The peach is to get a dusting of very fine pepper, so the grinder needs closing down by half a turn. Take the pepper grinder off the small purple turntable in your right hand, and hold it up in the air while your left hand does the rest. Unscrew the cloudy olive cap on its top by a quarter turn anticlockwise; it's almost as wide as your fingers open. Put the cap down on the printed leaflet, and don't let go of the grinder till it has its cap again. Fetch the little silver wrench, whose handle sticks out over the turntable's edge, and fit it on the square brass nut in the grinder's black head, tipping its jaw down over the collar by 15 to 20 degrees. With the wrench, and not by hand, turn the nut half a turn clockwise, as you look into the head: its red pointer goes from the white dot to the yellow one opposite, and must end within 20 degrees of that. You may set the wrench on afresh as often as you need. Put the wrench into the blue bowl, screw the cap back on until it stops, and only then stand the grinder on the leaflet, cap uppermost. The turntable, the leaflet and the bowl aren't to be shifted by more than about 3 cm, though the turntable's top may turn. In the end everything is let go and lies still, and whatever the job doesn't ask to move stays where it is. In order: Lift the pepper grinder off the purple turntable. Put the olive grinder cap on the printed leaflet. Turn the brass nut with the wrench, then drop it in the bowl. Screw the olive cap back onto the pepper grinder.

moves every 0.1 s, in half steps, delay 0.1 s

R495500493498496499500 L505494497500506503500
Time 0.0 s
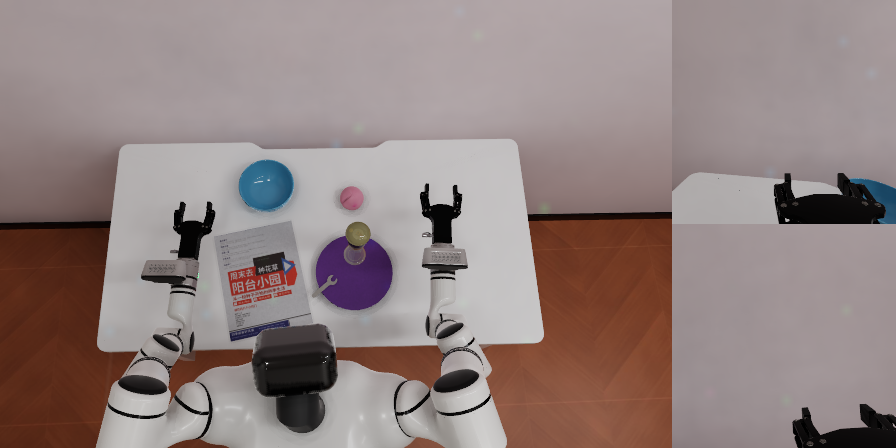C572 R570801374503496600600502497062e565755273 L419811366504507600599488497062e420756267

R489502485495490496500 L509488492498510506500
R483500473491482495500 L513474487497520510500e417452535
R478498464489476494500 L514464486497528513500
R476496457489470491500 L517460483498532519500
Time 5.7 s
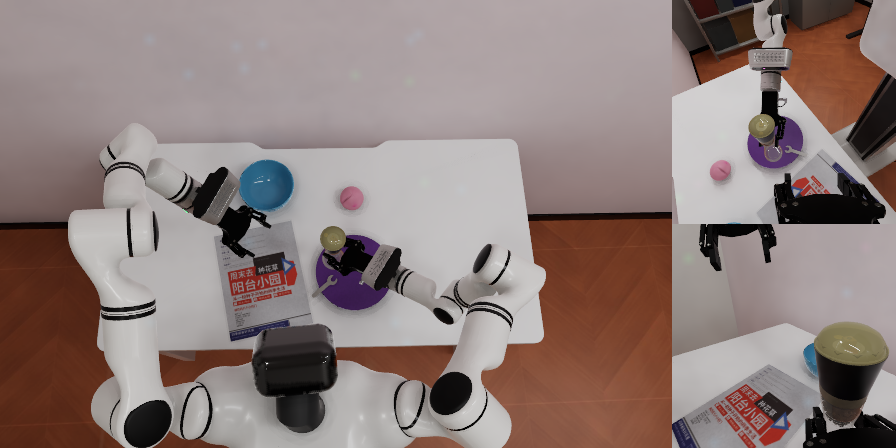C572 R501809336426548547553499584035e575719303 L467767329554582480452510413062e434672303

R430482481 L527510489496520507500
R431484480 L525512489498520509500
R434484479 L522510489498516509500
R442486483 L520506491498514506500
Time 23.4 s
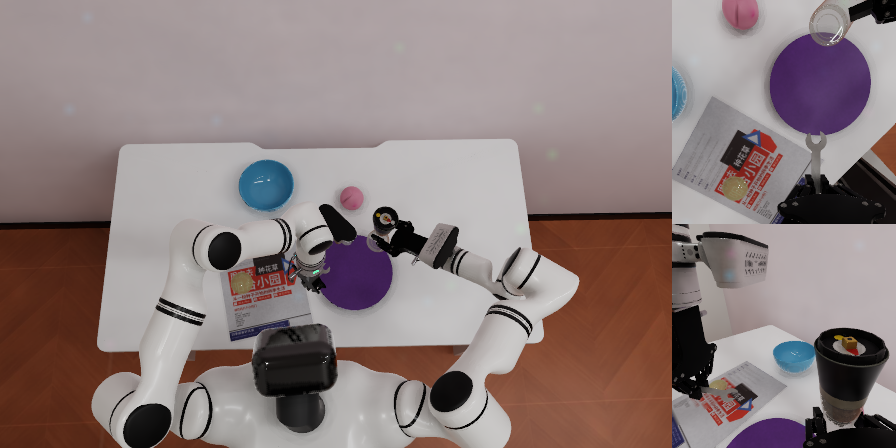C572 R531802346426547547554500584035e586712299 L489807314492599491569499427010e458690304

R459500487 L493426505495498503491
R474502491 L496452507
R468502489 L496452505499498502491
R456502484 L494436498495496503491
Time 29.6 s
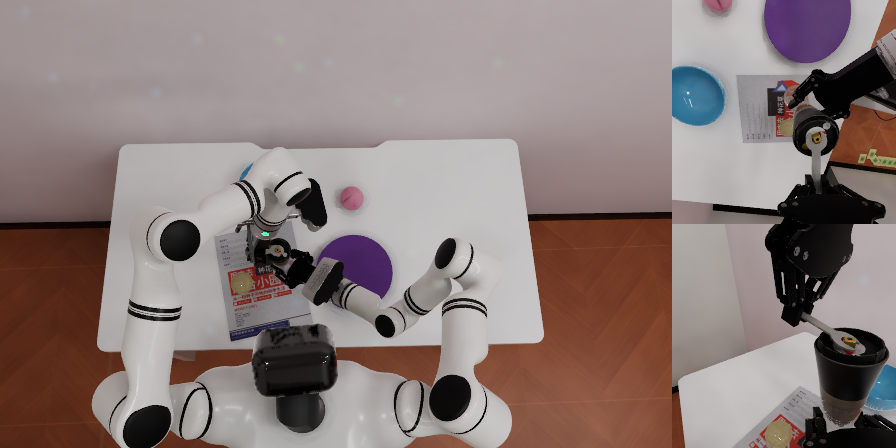C572 R472803328426548547554500584035e560721306 L460776324469594490518495402011e447675304

L502500520500538500491
L505502519501538498491
L505502519501540498491
L508500519501540498491
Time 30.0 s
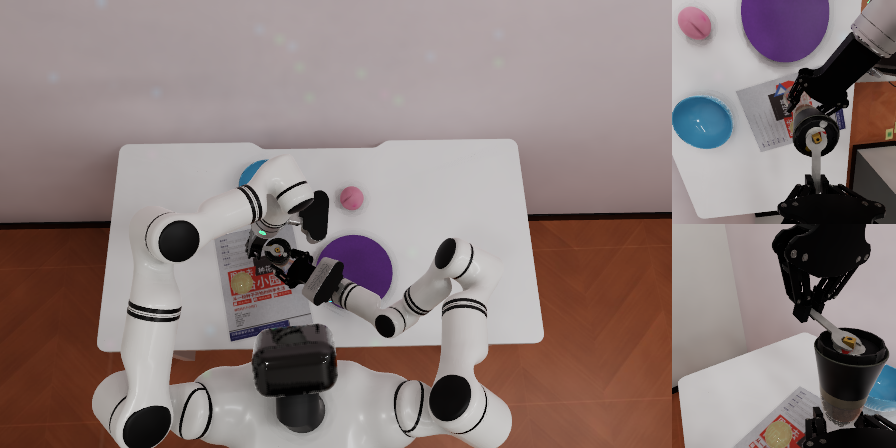C572 R472803328426548547554500584035e560721306 L460776328467594499489495401011e447674303

L509500518501538498491
L510500516500538497491
L512500517498538499491
L513500516500538500491
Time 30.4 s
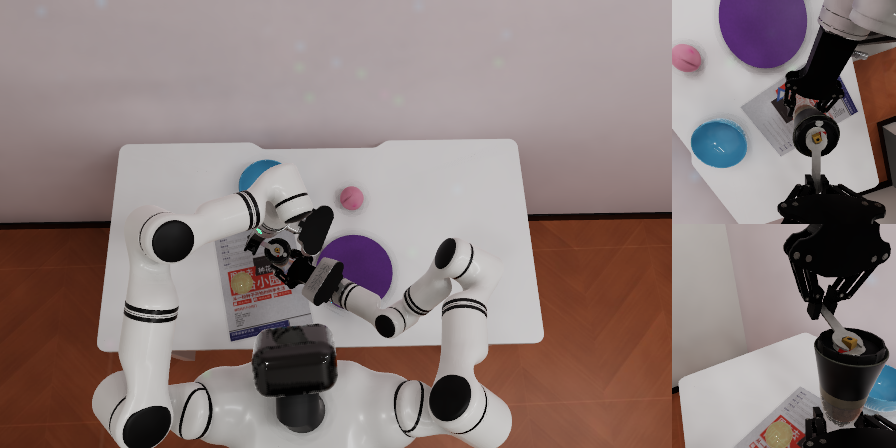C572 R472803328426548547554500584035e560721306 L461776332468594509461495408010e446673303

L516500516501538498491
L517500514500538497491
L518500512500538497491
L517502511500538497491
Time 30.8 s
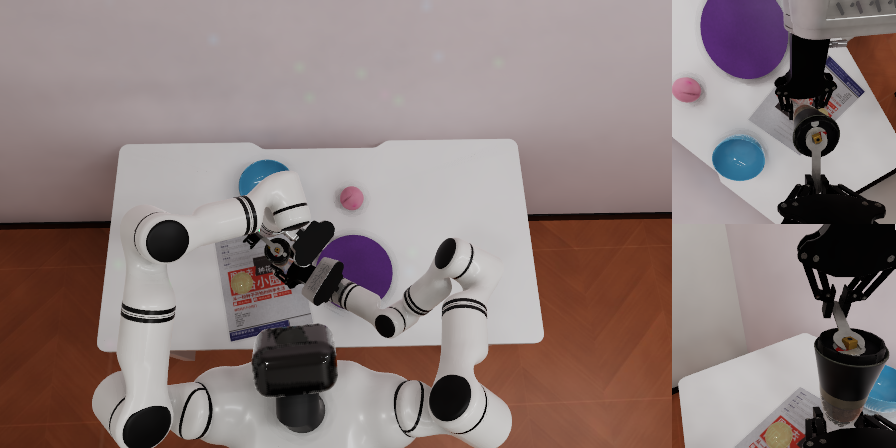C572 R472803328426547547554500584035e560721306 L463776336471594517436495423010e444671302

L518502510498538499491
L519502508498538499491
L521502507500538497491
L519502505500538497491
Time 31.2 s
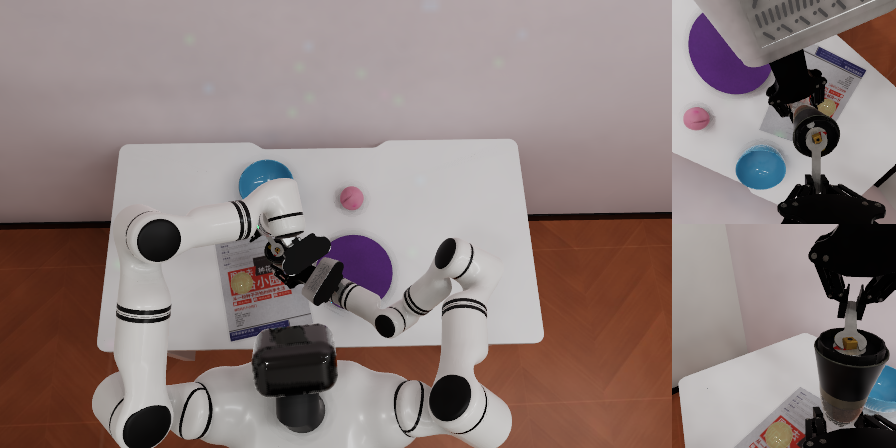C572 R472803328426548547554500584035e560721306 L466776339478594525417495445010e442670302

L520500504498538499491
L519500502498538499491
L520502501498538499491
L521502499498538499491
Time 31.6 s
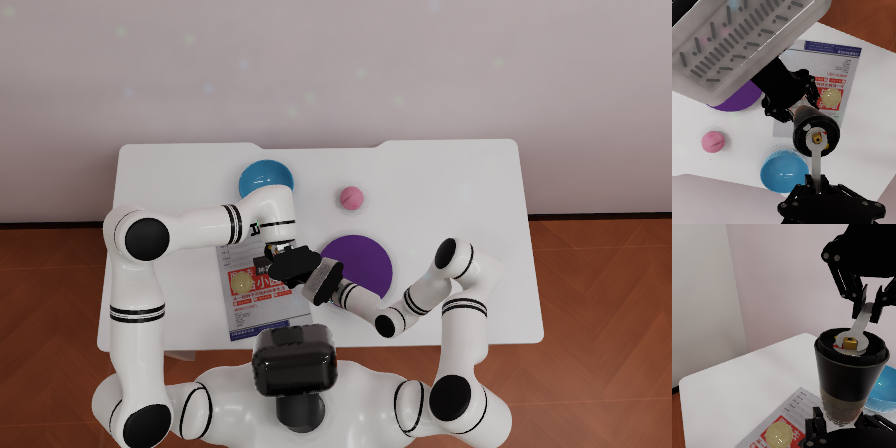C572 R472803327426547547553500585035e560721306 L470776341486594530404495471010e438670302

L520502498498538499491
L518500497498538499491
L518500494498536499491
L518502494498536499491
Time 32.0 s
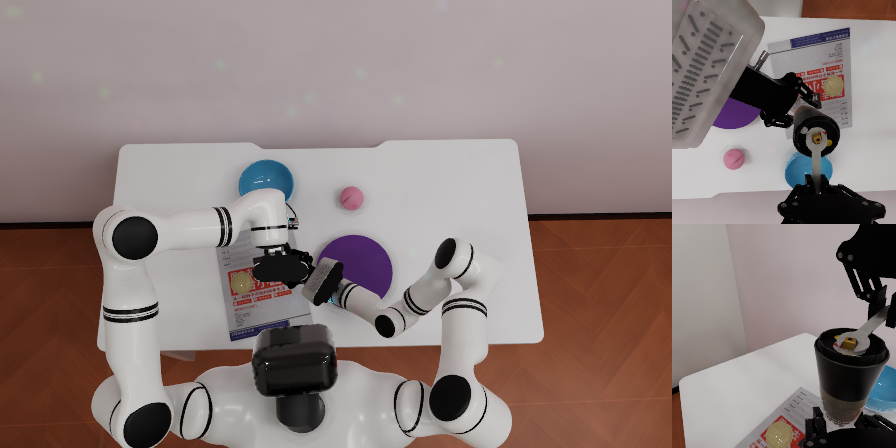C572 R472803327426547547553500585035e560721306 L474776341495594532400495500011e435669302

L518502491498538499491
L516502490498536499491
L515502489498536499491
L515502489498538499491
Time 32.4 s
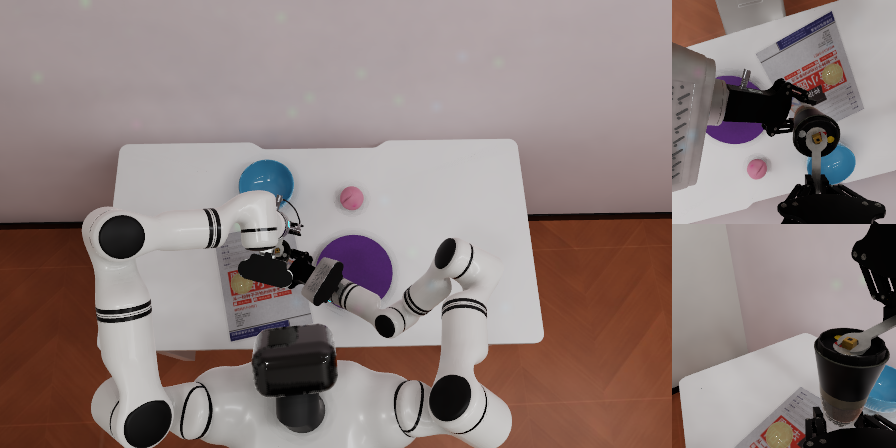C572 R472803327426548547553500585035e560721306 L479776341505594532404495529011e430670302

L513502487497536500491
L511502486497536500491
L510502485498534499491
L509502486498530499491
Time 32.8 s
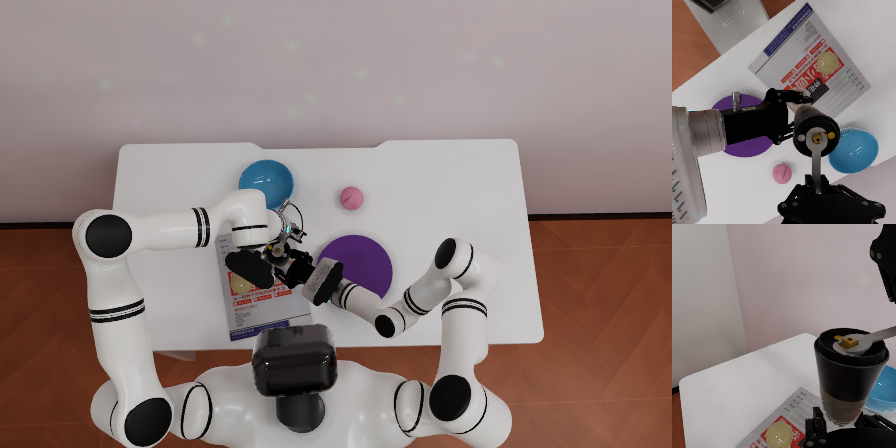C572 R472803327426547547553500585035e560721306 L482776339514595529417496556011e426671302

L503502490499520502491
L500502490499520502491
L503502487499526502491
L500502490497518500491
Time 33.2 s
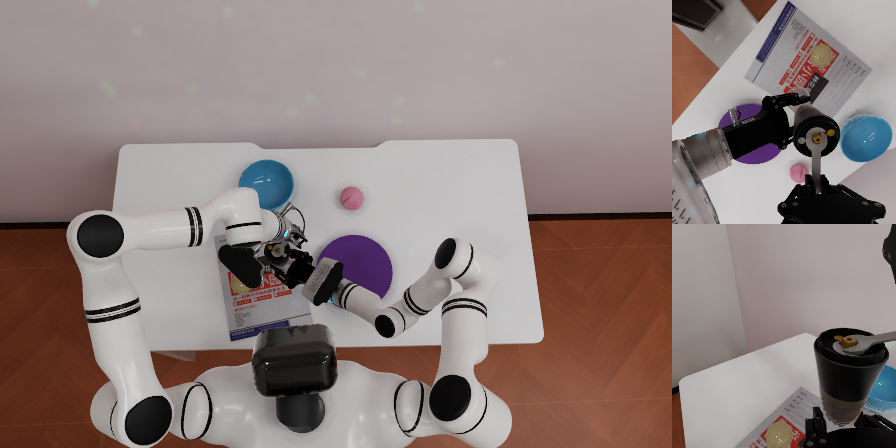C572 R472803327426548547553500585035e560721306 L485776337520595526430495571010e423673302

L499502492497514500491
L499502492499514502491
L497502495499506502491
L494500498
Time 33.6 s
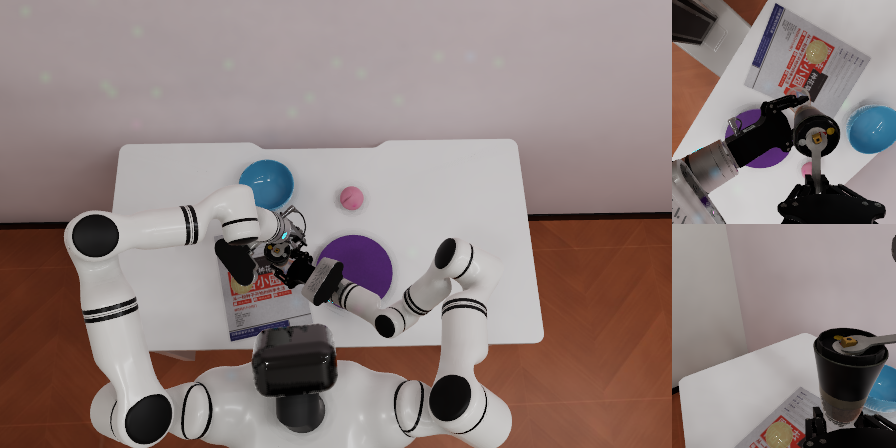C572 R472803327426548547554500584035e560721306 L486777335523595523439496579010e422674303

L494500498
L493502496
L493502496
L494502498
L495502496
L495502496
L497500497
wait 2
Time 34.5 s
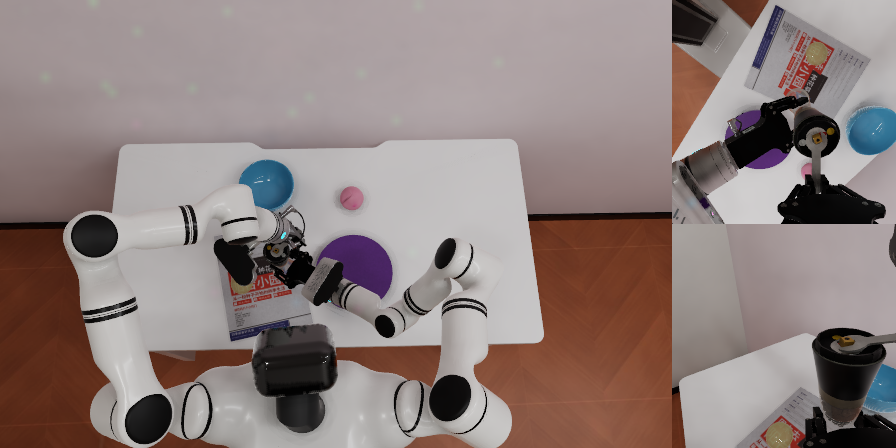C572 R472802327426547547553500585035e560721306 L485777335522595523439496579010e421674303

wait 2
L500490500500498500491
L499482502500496500491
L494468513503490497491
R504506498 L491460524504484495491
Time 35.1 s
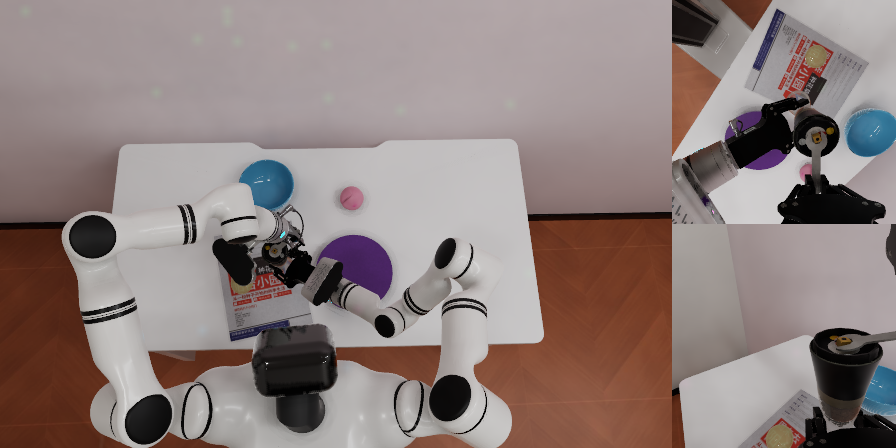C572 R471802328425546547553499585035e560721306 L484775335521595523436496577011e421673302

R504508495 L482468547508482496490
R498500493 L478482567512482495491
R497500495 L483490558511488493491
R501500496 L483498556511488493491
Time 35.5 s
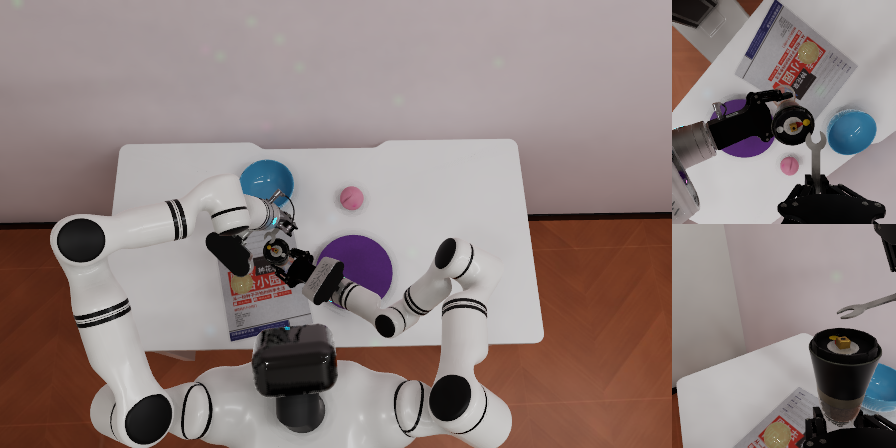C572 R473803328426548548554500584035e560721306 L479771343520594529428494569011e418671300

R508498496 L477502566514484493491
R510500498 L479502560511486493491
R517498498 L485518553511486493491
R524496499 L484536554514484493491
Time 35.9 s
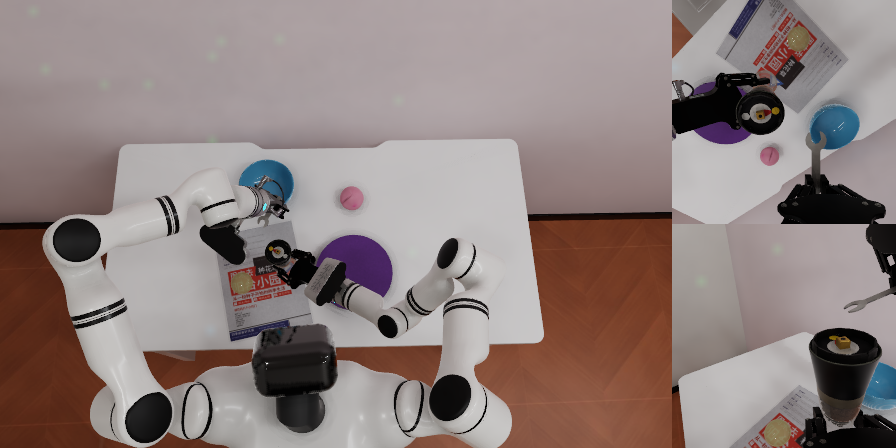C572 R474803327426548547553500585035e561721306 L474772354519591537420493560011e416673301

R526498500 L486544545511488493491
R526498500 L491548542509490495491
R528498497 L490552544511490493491
R530498499 L491556542511490493491
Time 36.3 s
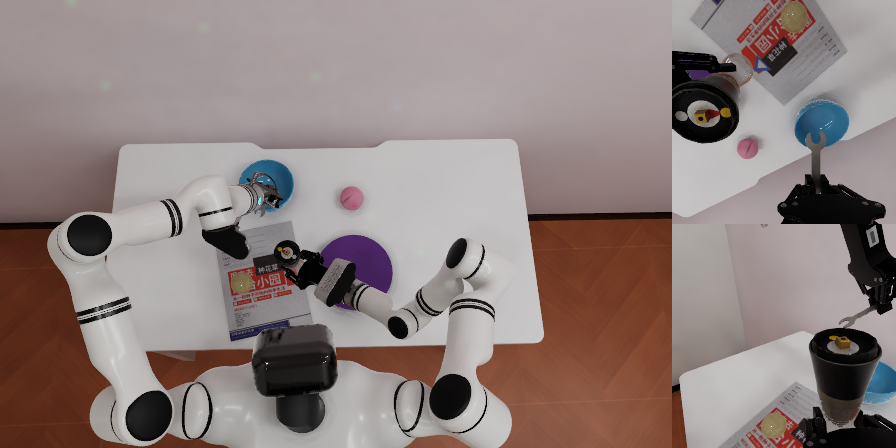C572 R479803327426548547553500585035e565720306 L469782364518587546413491549011e417678303

R518498500 L497534526507494495491
R518496500500500503490 L501534524505496497491
R523496498 L494544539509490495491
R531500500 L487558541509488495491
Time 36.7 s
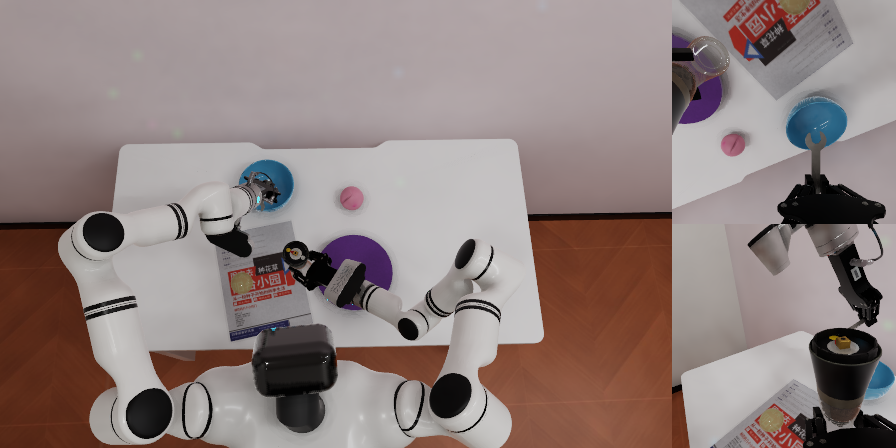C572 R484802326425547547553501585035e569719305 L466790370516584552410491542011e417686305

R520498501 L498538522505494497491
R517498501 L498538522507494495491
R520496498 L494546536508490494491
R527498499499500502490 L487560538508488494491
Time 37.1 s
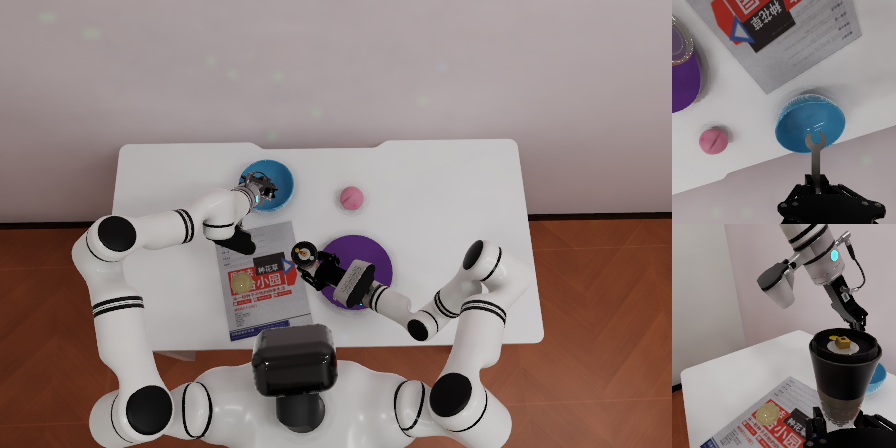C572 R488802326425547547553500585035e572718304 L463799377513580558406491533011e418696306

R516498500 L499538523507494495491
R512498502 L503542518504498498491
R510498500 L504552529505496497491
R510498500 L501560527504494495491
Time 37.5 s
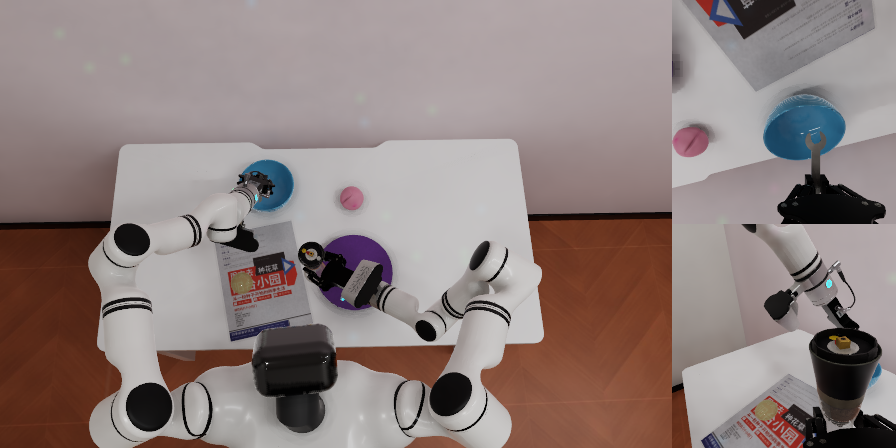C572 R492802326425547546553501585035e574718304 L460809383511578562404492527011e420707306

R504498501 L509564518
L511568515
L514554509
L516544503
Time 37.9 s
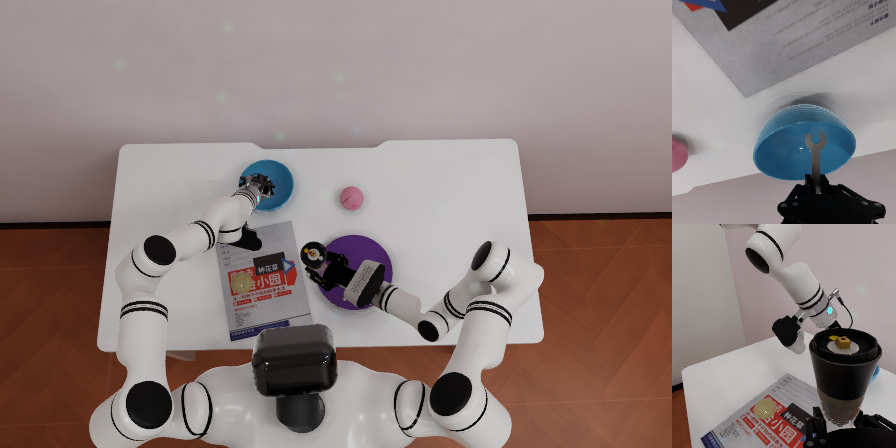C572 R492802326425547547553501585035e575717303 L459822387510577563403492524011e427719305

L515542504
L512534502
L514520501
L512508502
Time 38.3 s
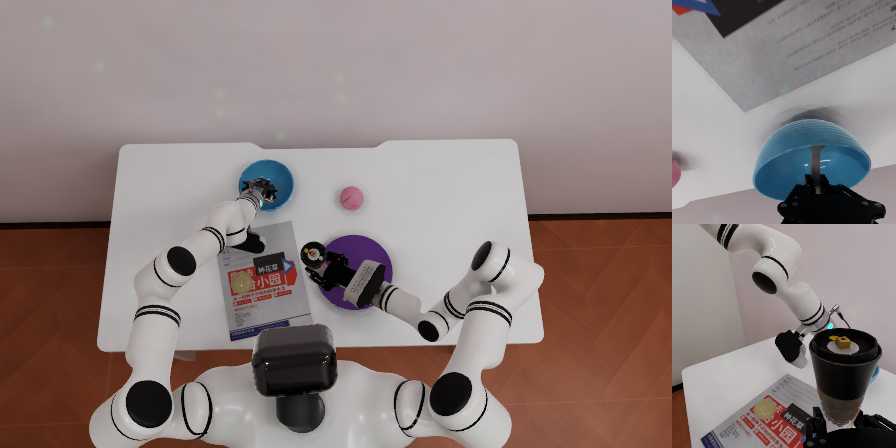C572 R492802326425547547553501585035e575717303 L459829388510577563403492525011e433726302

L510502500
L509498502501502498515
L507498504503502500515
L507498504501502498511
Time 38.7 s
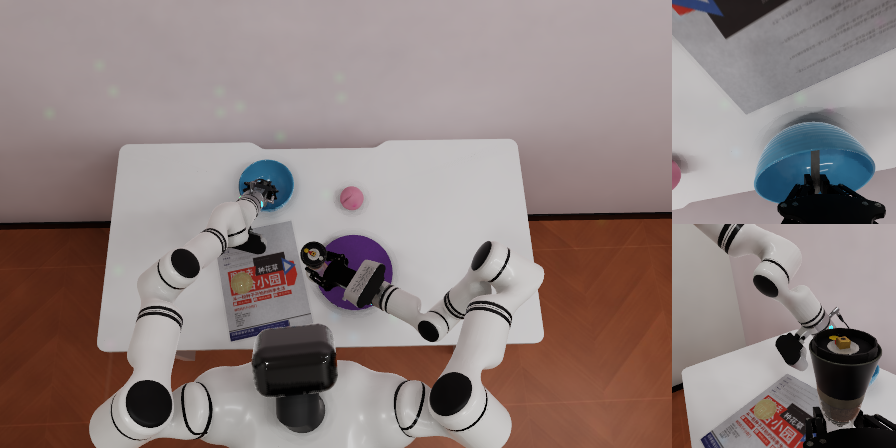C572 R492802326425547547553501585035e575717303 L460830388510577563403493524017e434727302

L507498501
L503496503
hold
hold
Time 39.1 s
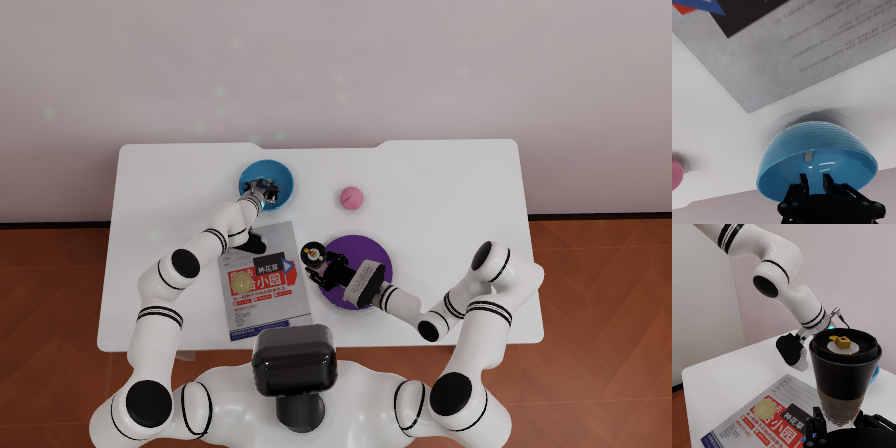C572 R492802326425547547553501585035e575717303 L460830388511577563403493525023e434727302

L501492498500496497500
L500488497497490495500
L497474495492484491500
L496464492487476484500
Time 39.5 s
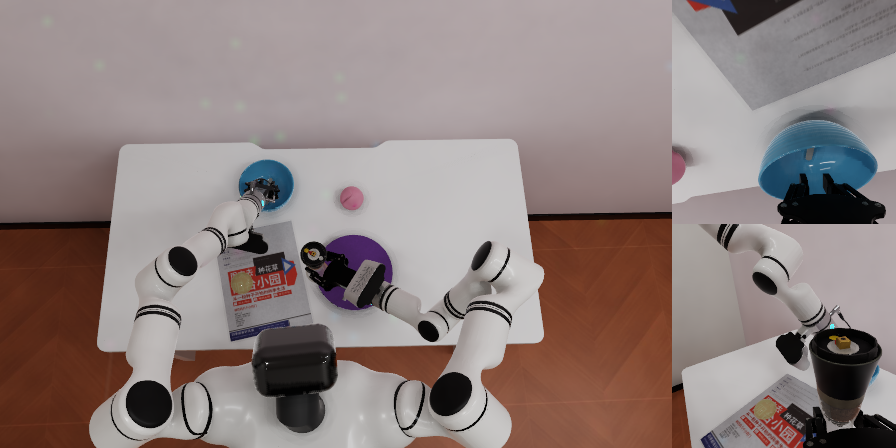C572 R492802326425547547553501585035e575717303 L461828387510578562402497520023e433724303

L495456493486472483500
L494454492486470483500
L494458485486470483539
L492464481486470483539
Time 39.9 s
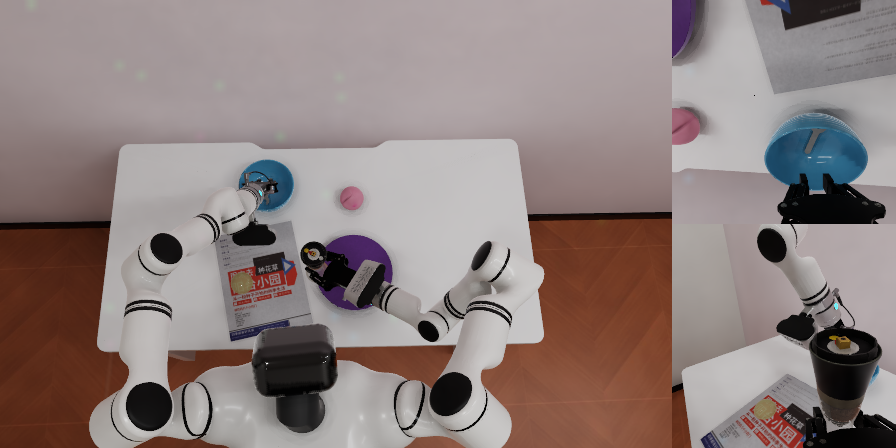C572 R492802326425547547553501585035e575717303 L460821384509583555401511499030e429715306

L489474470486470483525
L486482460484470482507
L484488453484472482500
L484490450484468482500
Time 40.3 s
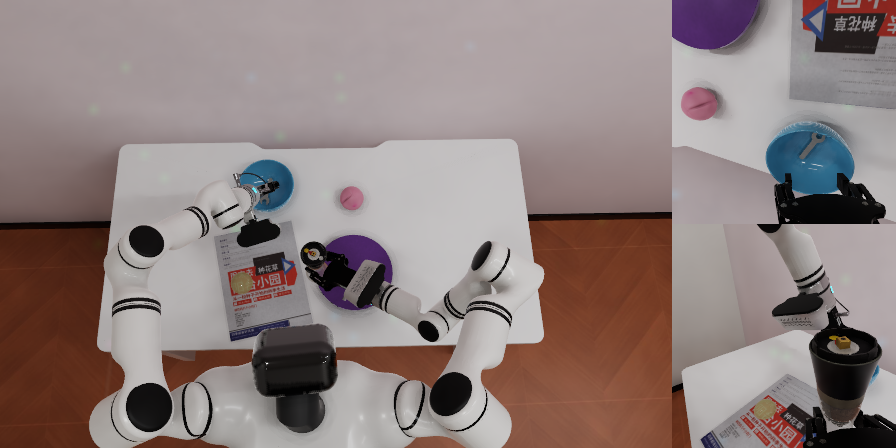C572 R492802326425547547553501585035e575717303 L459816377509588547406523475061e423709307

L481494448484470484500
L485492449486472483500
L482494449484470482500
L482492449484470482500
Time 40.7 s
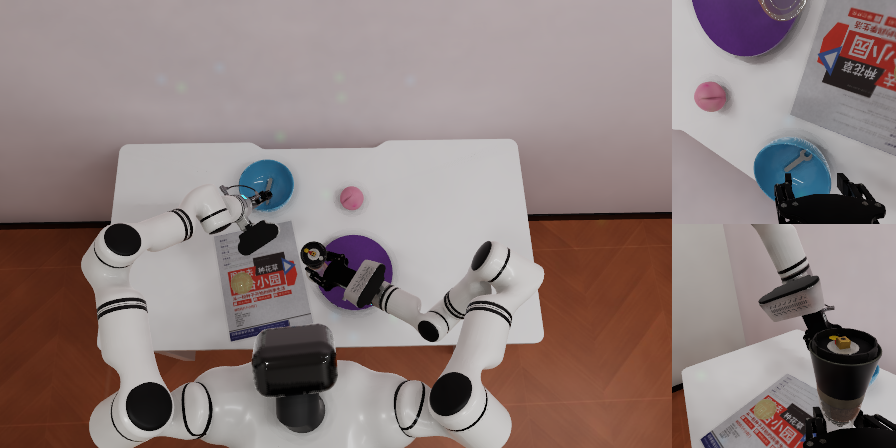C572 R492802326425547547553501585035e575717303 L456815366512591539418531452061e416704306

L482492449484470482500
L484492448484470482500
L482494449486470483500
L482494449486470483500
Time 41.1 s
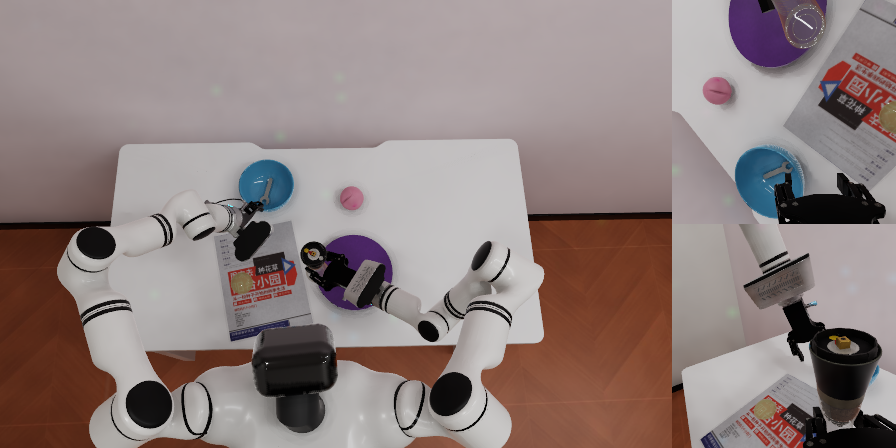C572 R492802326425547547553501585035e575717303 L453813356516593532436535431061e408701303

L487494450484470482500
L485496452484470482500
L487510456484470482500
L488522459484470482500
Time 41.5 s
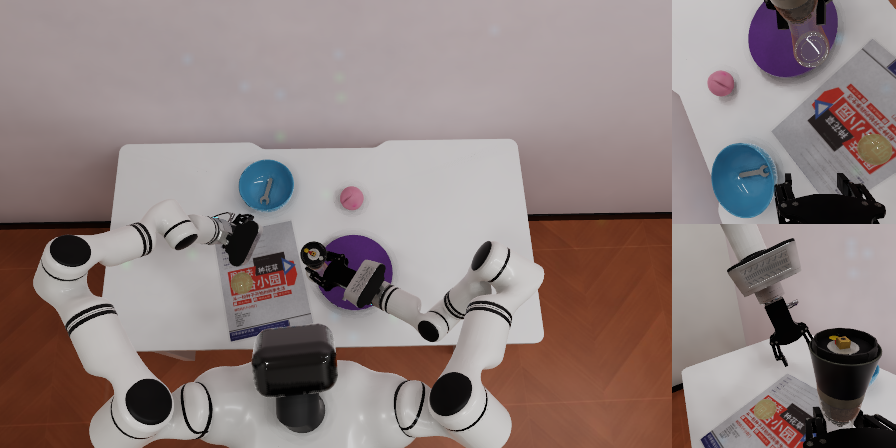C572 R492802326425547547553501585035e575717303 L451813345522594525458533415061e400700298

L491532461485468480500
L491538464485468480500
L491540464482470480500
L492542465482468480500
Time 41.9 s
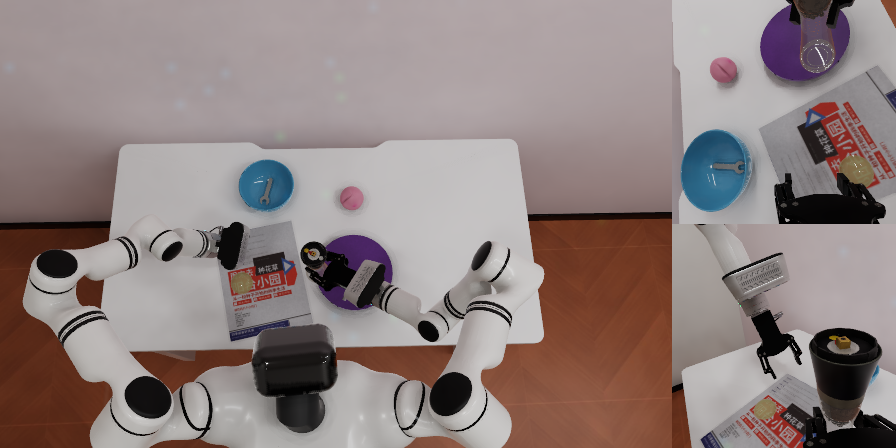C572 R492802326425547547553501585035e575717303 L449819338530593521482527405061e394705293

L492544465482466480500
L492544462484468482500
L494540464484470482500
L495536468486474483500
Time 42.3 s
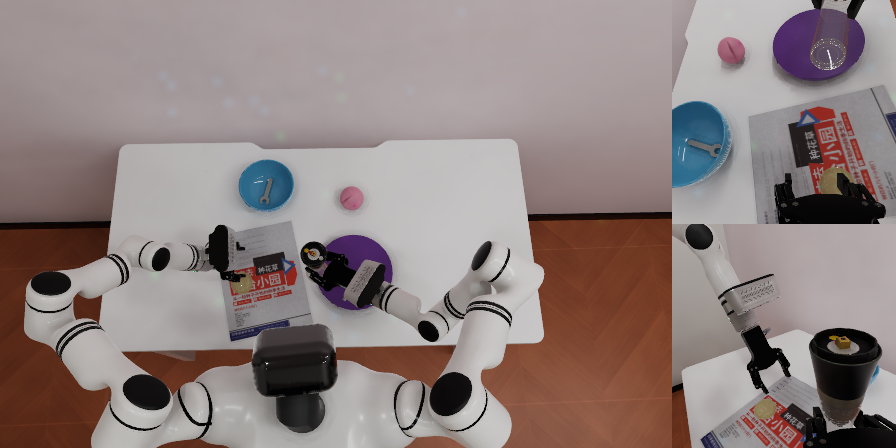C572 R492802326425547547553501585035e575717303 L447827332539590518507517402061e389715286

L496528476489480488500
L498524477490484490500
L500518482492486491500
L498518480491486492500
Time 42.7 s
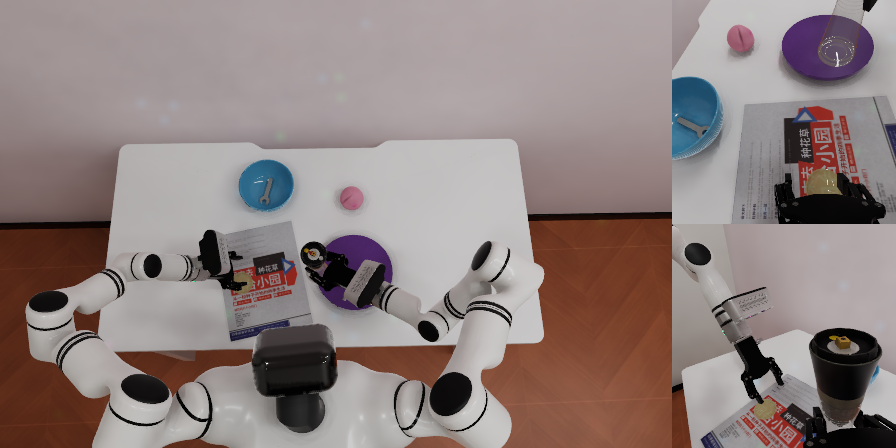C572 R492802326425547547553501585035e575717303 L446832328544588518522509403061e387722280

L501514486494490492500
L502512488495492493500
L500508490495494496500
L502508491495494496500
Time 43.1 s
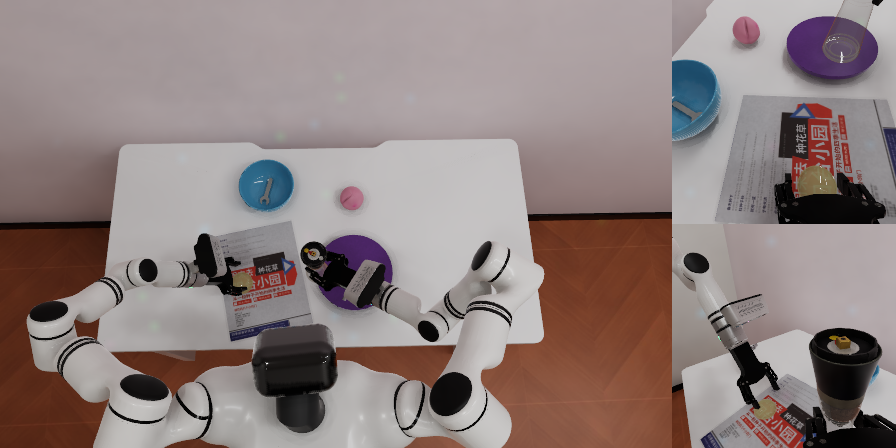C572 R492802326425547547553501585035e575717303 L446835325546587518529504404061e387725277

L502510491497492495500
L502510488495494496500
L501506493
hold
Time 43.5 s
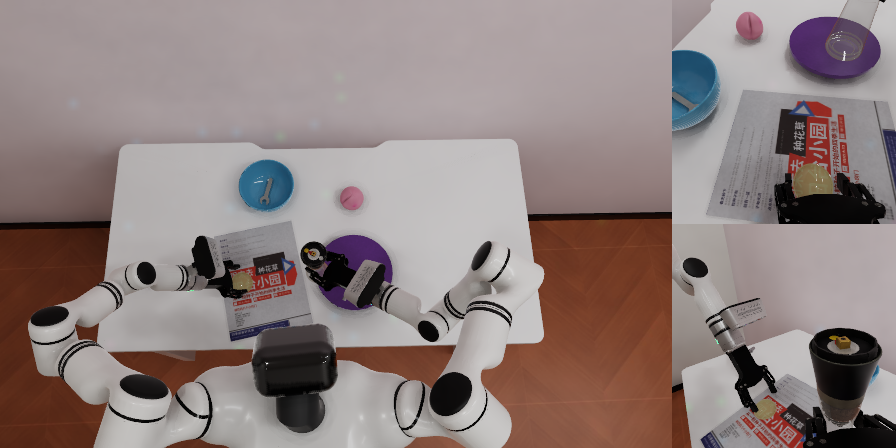C572 R492802326425547547553501585035e575717303 L445837324548586518533501406061e387727275

hold
hold
hold
hold
hold
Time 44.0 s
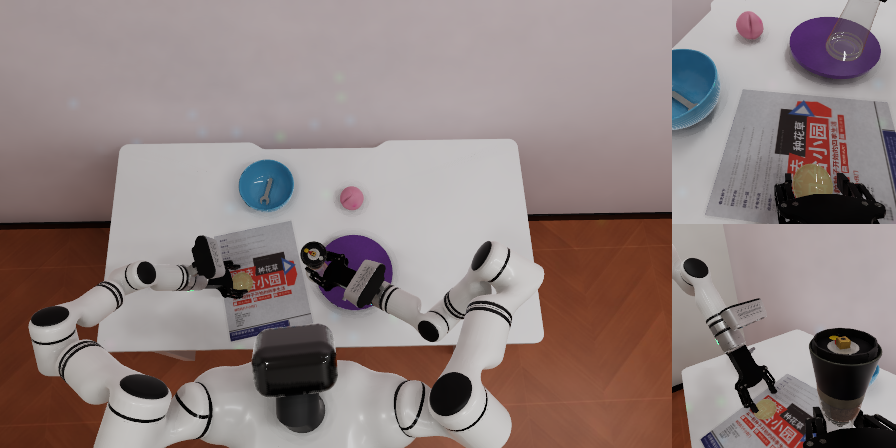C572 R492802326425547547553501585035e575717303 L446837324548586517533501406061e387728275

hold
L501506498
L503510497
L504510495
L501510498
L499514502
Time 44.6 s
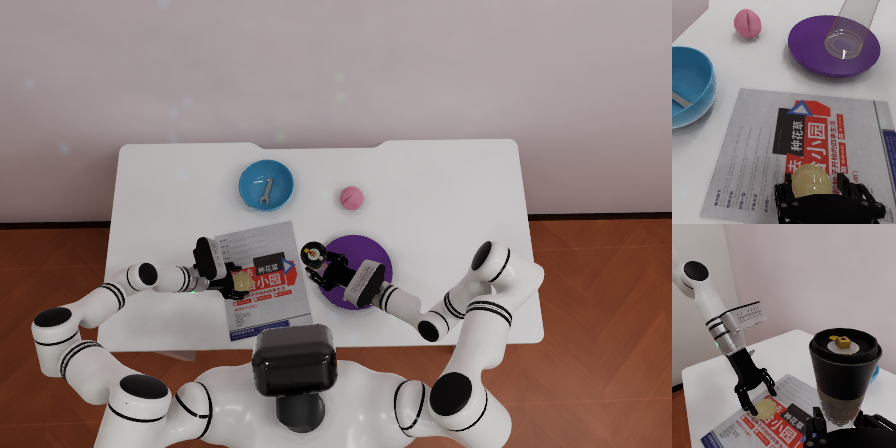C572 R492802326425547547553501585035e575717303 L446838323548586517533500406061e388729275

L500510500
L501506498
L501506498
L500508500
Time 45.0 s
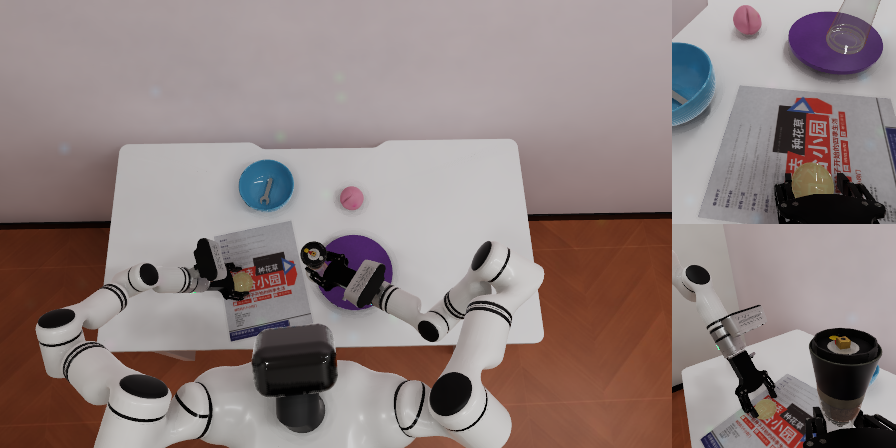C572 R492802326425547547553501585035e575717303 L446840323548586517533501406061e389731275

L502510501
L502510501
L501508498
L501504498
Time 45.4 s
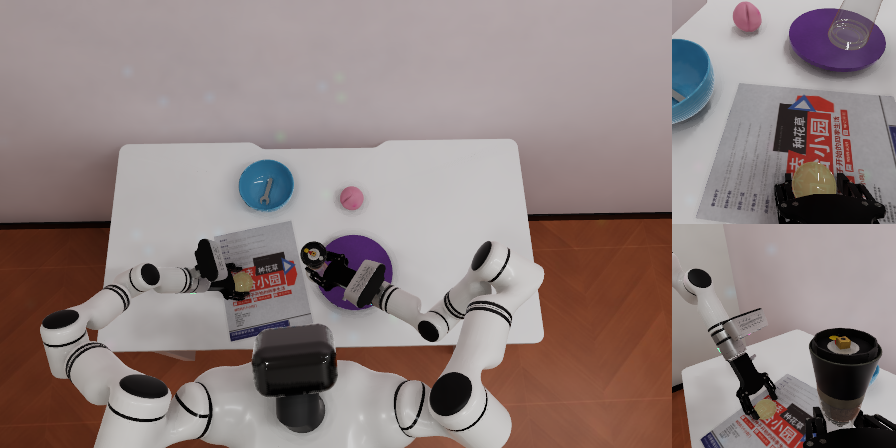C572 R492802326425547547553501585035e575717303 L446842323548586517533501406061e390732274

hold
hold
hold
L500500500500500500460
L500500500500500500460
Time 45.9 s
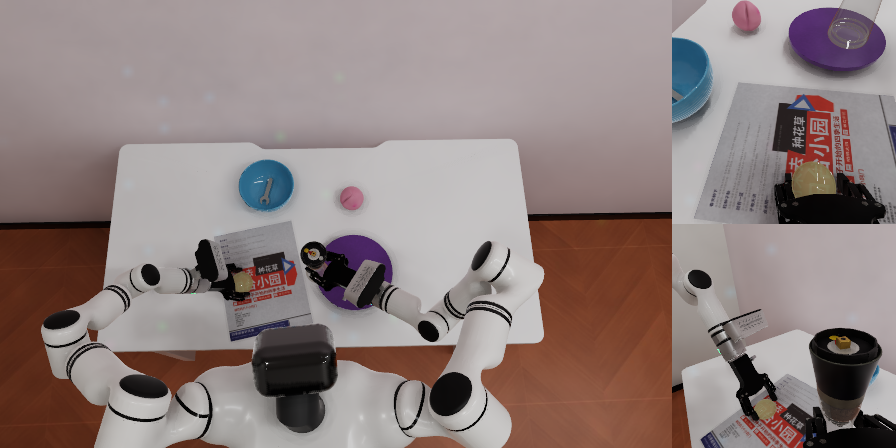C572 R492802326425547547553501585035e575717303 L446843323548586517533501406059e390732274

L500500500500500500460
L500500500500500500460
L500500500500500500460
L500490500
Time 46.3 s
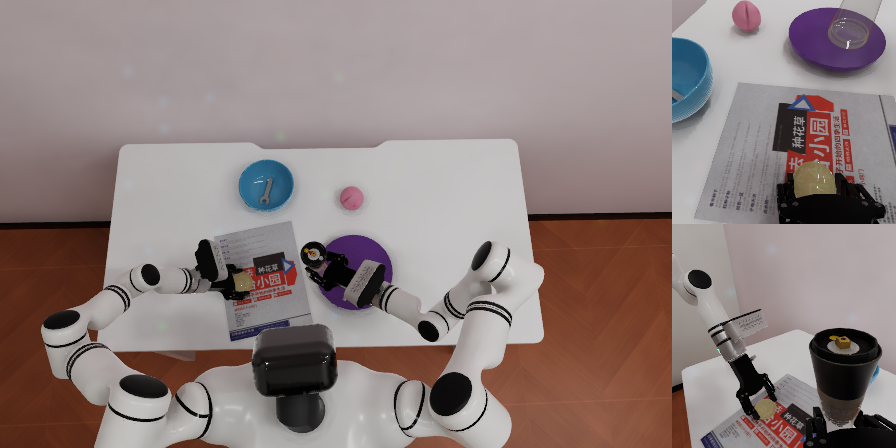C572 R492802326425547547553501585035e575717303 L446843323548586517533501406056e390732274

L500480500
L502454504502498501490
L503434505502496501490
L502450507
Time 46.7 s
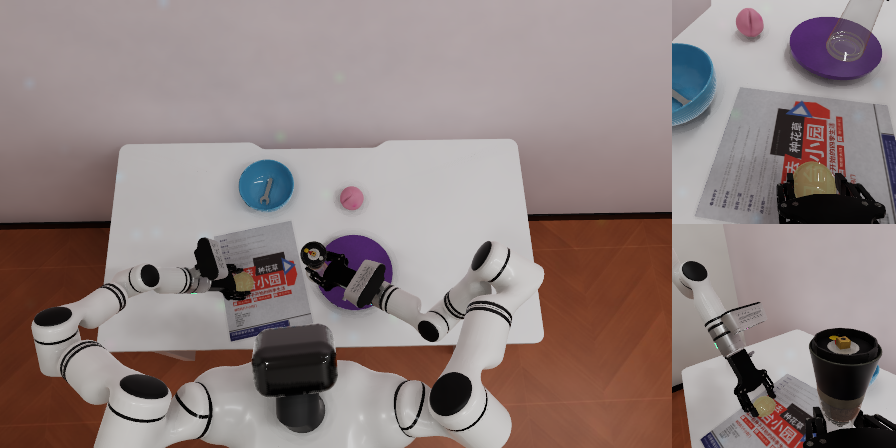C572 R492802326425547547553501585035e575717303 L448836322548586517536499407056e387727275

L504452508504496501490
L512438505502490501490
L518426510504494501490
L508452512506500502490
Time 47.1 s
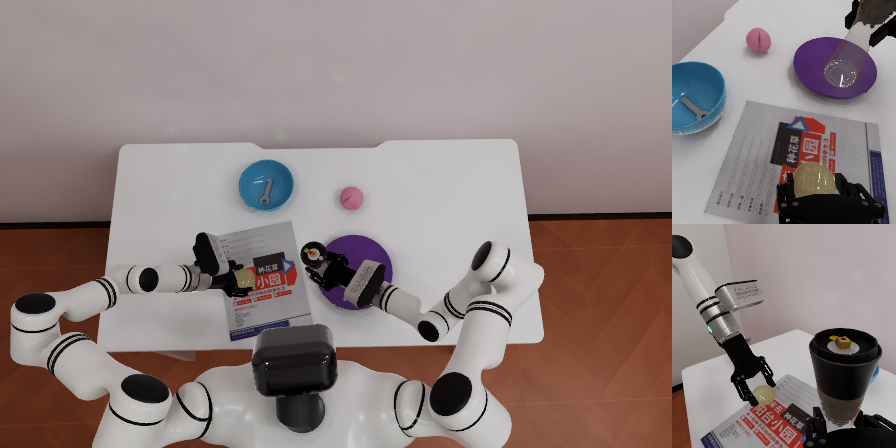C572 R492802326425547547553501585035e575717303 L450825322547586520541498409056e384714280

L510452510504496501490
L516440506502490501490
L523424513504494501490
L519442518507500501490
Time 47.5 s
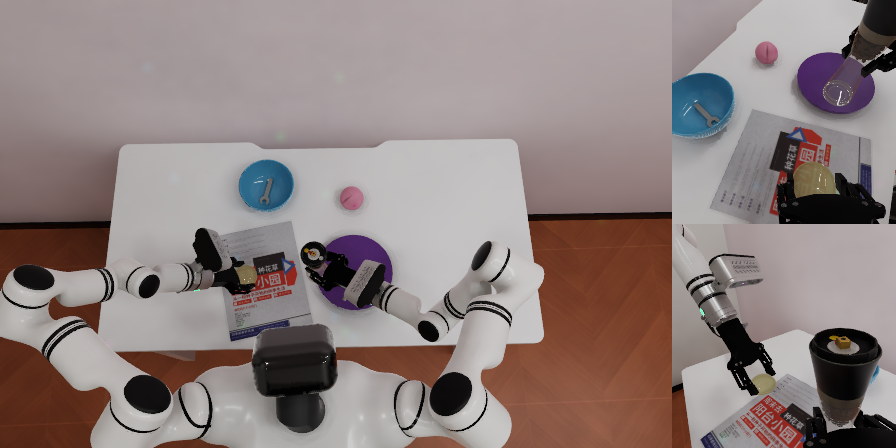C572 R492802326425547547553501585035e575717303 L453815322545586522547498412056e388699288

L520446517504496501490e558422540
L523438506502490501490
L536422516506492499490
L524446512504496498490e533446504
